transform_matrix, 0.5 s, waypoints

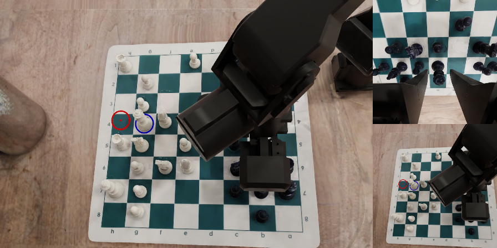R 161 115 43, 0 2 -100, -4 -100 -2, 36. Camera 204 282 575, 12 -34 -93, -99 -1 -13
matrix: 0.999 -0.037 -0.003 0.161 -0.037 -0.999 0.016 0.115 -0.004 -0.016 -1.000 0.043; gripper: 0.036

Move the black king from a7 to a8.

matrix: 0.999 -0.035 0.002 0.161 -0.035 -0.999 0.020 0.116 0.001 -0.020 -1.000 0.059; gripper: 0.033
